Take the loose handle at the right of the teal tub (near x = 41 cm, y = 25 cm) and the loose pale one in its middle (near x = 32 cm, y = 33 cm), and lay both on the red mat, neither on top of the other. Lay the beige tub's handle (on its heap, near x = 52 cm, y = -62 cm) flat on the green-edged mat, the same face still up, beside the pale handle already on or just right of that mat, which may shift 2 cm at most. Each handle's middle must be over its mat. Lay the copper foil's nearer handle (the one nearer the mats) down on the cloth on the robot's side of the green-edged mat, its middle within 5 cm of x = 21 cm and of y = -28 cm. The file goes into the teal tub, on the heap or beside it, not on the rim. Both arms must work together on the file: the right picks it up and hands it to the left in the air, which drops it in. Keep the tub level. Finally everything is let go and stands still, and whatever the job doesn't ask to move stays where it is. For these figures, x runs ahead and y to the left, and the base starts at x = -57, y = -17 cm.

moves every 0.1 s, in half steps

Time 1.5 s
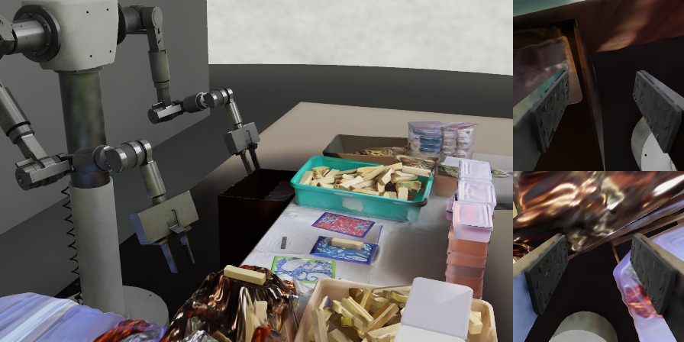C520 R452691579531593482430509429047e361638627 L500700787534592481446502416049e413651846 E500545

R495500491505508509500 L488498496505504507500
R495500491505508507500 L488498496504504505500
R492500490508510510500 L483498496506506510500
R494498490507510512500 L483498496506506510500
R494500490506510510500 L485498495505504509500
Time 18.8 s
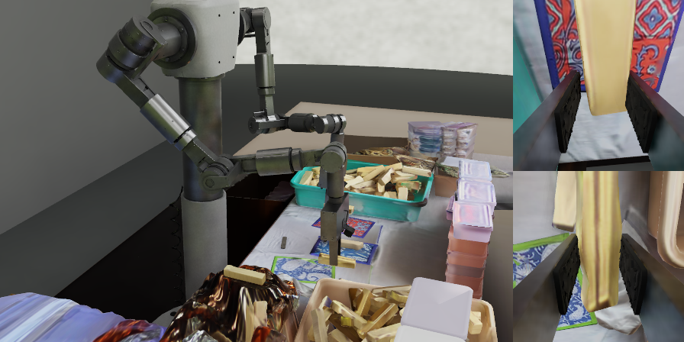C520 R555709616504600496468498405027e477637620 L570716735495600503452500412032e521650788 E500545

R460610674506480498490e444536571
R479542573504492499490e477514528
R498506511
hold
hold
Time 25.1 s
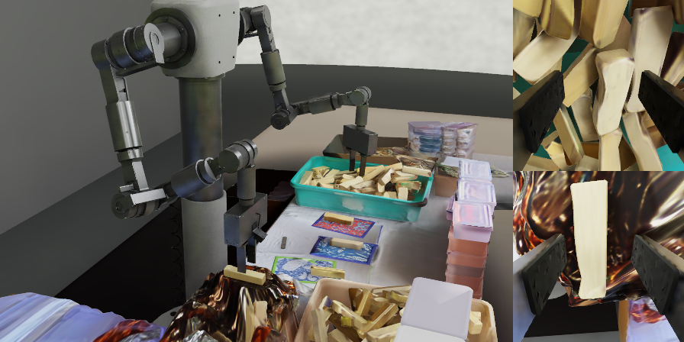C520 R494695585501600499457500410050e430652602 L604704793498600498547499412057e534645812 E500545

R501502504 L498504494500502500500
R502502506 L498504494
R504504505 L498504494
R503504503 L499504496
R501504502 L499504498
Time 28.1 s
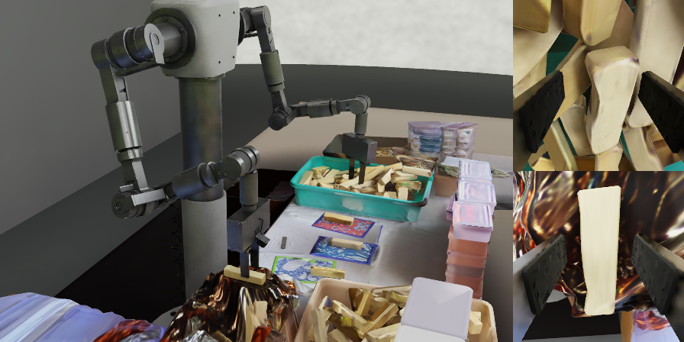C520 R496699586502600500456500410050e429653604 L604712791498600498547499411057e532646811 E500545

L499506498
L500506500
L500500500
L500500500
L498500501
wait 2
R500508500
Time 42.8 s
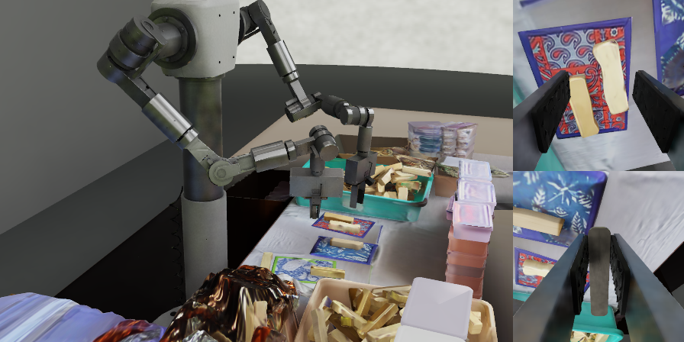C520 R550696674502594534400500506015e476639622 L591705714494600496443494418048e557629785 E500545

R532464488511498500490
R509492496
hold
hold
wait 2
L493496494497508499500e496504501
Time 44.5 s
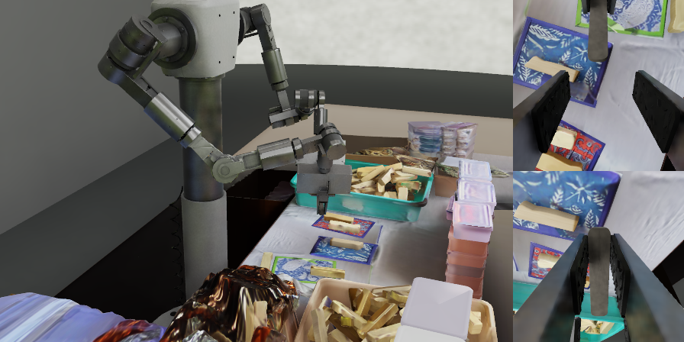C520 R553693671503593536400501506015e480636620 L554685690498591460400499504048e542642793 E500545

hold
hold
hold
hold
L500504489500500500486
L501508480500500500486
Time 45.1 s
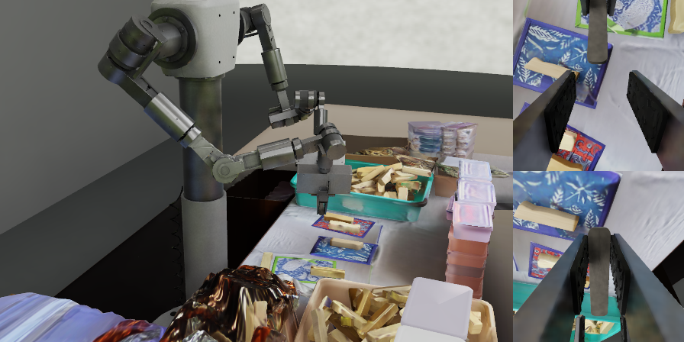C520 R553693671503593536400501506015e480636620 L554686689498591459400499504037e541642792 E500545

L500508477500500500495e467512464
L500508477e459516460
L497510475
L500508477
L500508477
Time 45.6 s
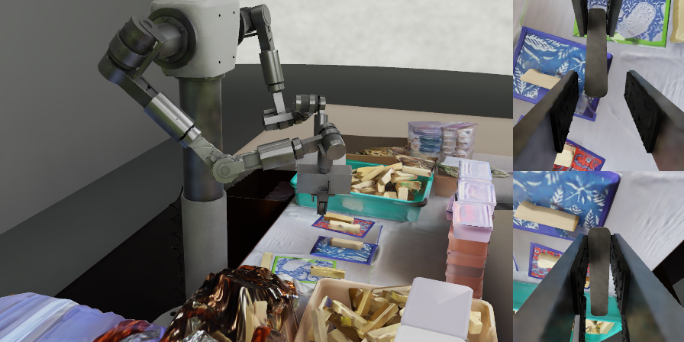C520 R553693671503593536400501506015e480636620 L554689683497591460400499504035e536644785 E500545

L500508477e479502467
L499504485502502499465e480504476
L499502496501500502465
L500500500500500500485
L500500500500500500486
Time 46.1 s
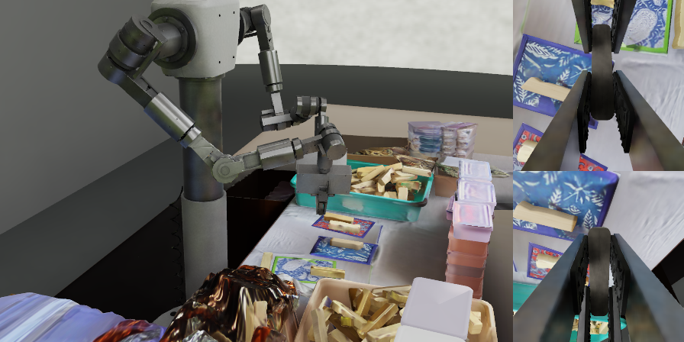C520 R553693671502593536400500506015e480636620 L554689680497591459400499505015e534644782 E500545

L500500500500500500486
R500500500500500500520
R500500500500500500520
R500500500500500500509
hold
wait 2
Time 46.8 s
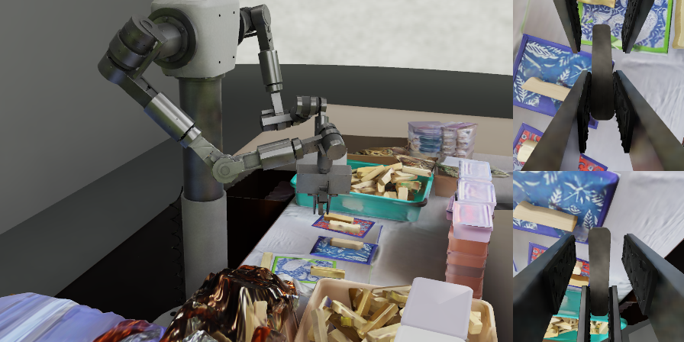C520 R553693671502593536400500506035e480636619 L554689680498591459400500505015e534644782 E500545

R499486492500500500540 L508486514
R500472483500500500540 L515472528
R499462470500502500540e507494467 L527462547
R498456462500502500520e506492461 L533456562
R499454458500500500505 L534456566504498499490e520496529
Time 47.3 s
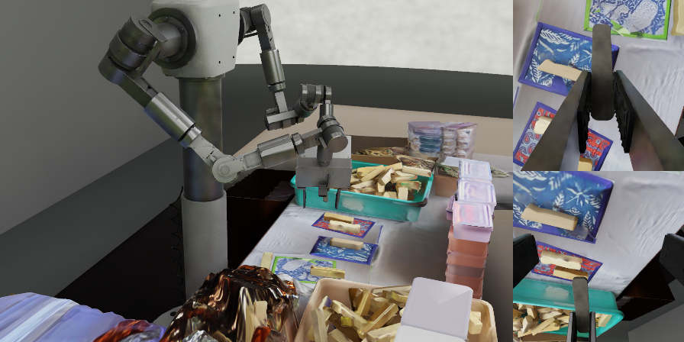C520 R551684666502593537400499506094e481635614 L560680692498592460400500504015e539643789 E500545

R498454460 L534456566e522492524
R499454460 L533454564504498499490
R499454460 L537454567506498498490
R500474477 L521474537
R500494494 L505496509
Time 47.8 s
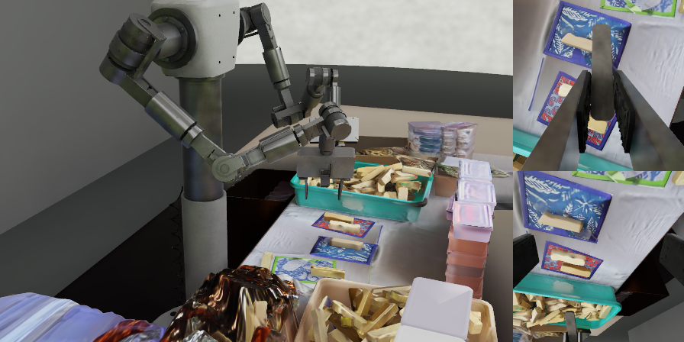C520 R552674657502593537400500506094e483632609 L568670706500593463400501504015e544640795 E500545

hold
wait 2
L507504506e501500504
L525518525501500502490e498504516
L544536552503502503490e491508531
L560550578504500505490e486510546
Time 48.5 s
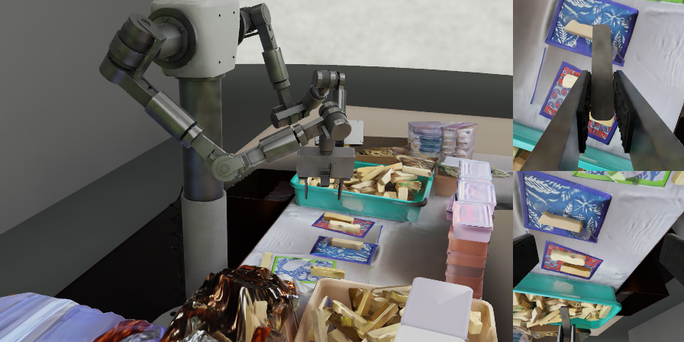C520 R552674657502593537400500506094e483632609 L574676713498593465400500505015e543641800 E500545

L571560601e480512559
L577566621501500504490e475512568
L574566636e475510568
L569560645498498501490e471508569
L561554648e470506567
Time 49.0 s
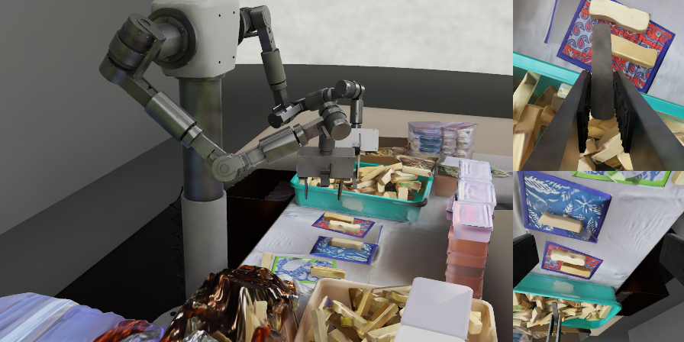C520 R552674657502593537400500506094e483632609 L593691744496593465400498505015e537644815 E500545

L552546639499496498490e474502559
L538534620499496496490e475502551
L525522593499498496490e480500536
L515512554e489500521
L506504521e495500508
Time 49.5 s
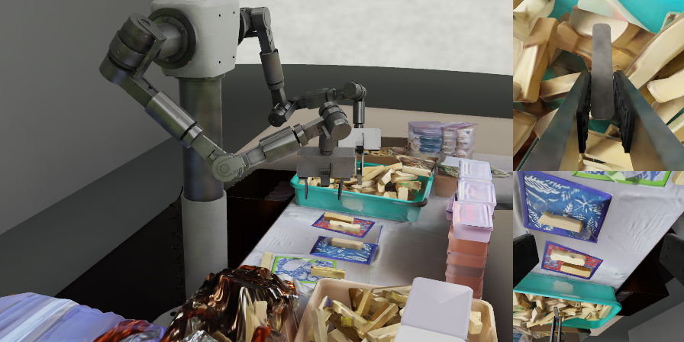C520 R552674657502593537400500506094e483632609 L603699773499593464400500503015e532644827 E500545

L501502504
hold
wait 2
L500510500
L500520500497500499490
L500522500
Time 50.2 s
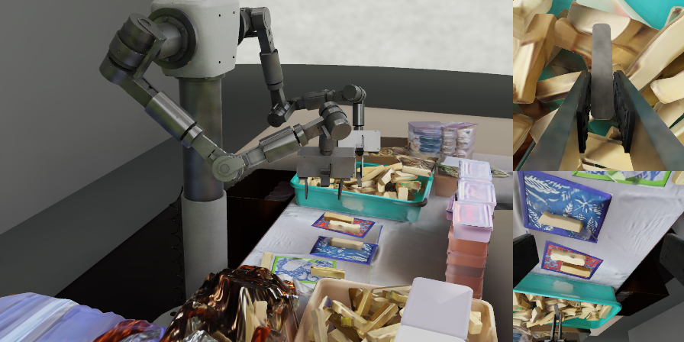C520 R552674657502593537400500506094e483632609 L603702773500593463400501503015e531644827 E500545

L500524500
L500524500
L500522500
L500518500
L500516500
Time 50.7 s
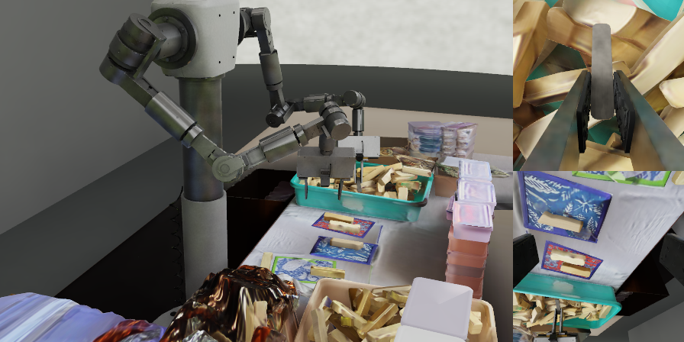C520 R552674657502593537400500506094e483632609 L603708773500593462400501503015e530645827 E500545

L500508500500500500519
L500502500500500500519
L500500500500500500509
hold
hold
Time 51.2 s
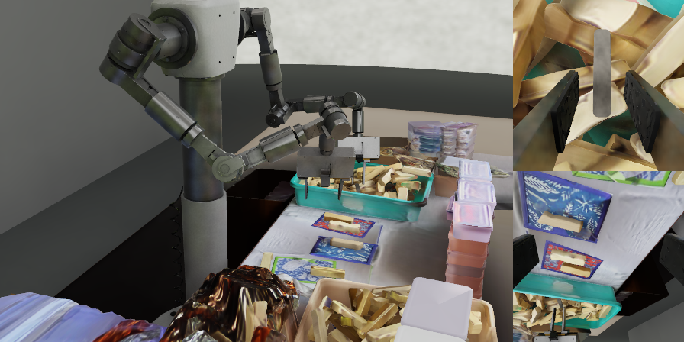C520 R552674657502593537400500506094e483632609 L603708773500593463400501503034e530645827 E500545

hold
L500486500500500500540
L500468500500500500540
L500448500500500500540
L500432500500500500520
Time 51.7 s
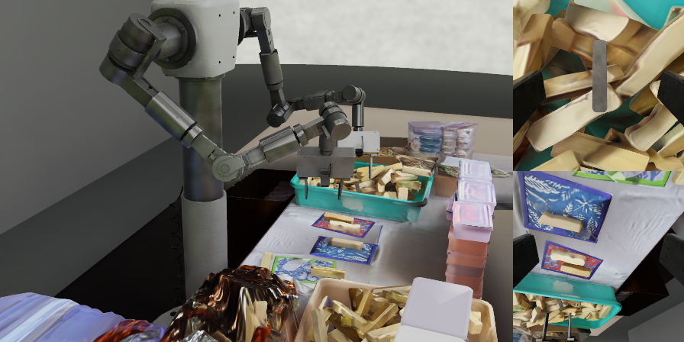C520 R552674657502593537400500506094e483632609 L602700773499593463400501503091e531644827 E500545

L500428500500500500505
L500428500
L502458499
L502490499
hold
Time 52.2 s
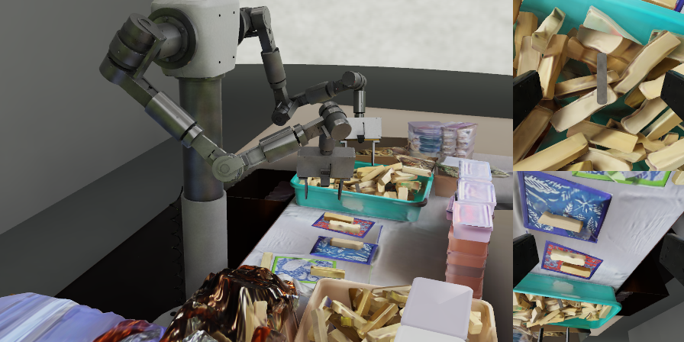C520 R552674657502593537400500506094e483632609 L603688773500593462400502504094e535642827 E500545

hold
hold
hold
hold
hold
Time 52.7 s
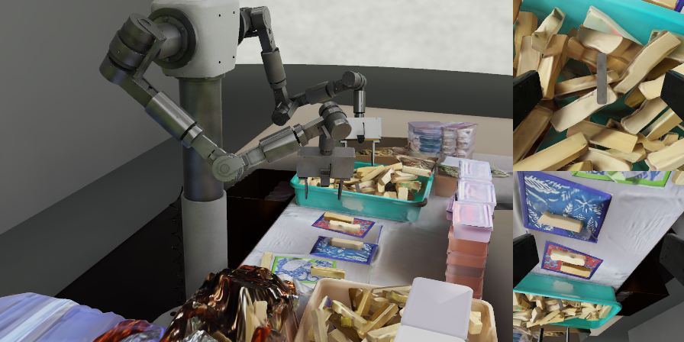C520 R552674657502593537400500506094e483632609 L603688773500593462400502504094e535642827 E500545

hold
hold
hold
hold
hold
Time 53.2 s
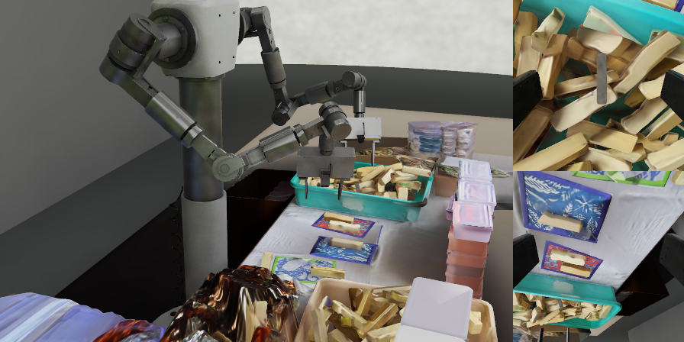C520 R552674657502593537400500506094e483632609 L603688773500593462400502504094e535642827 E500545

done
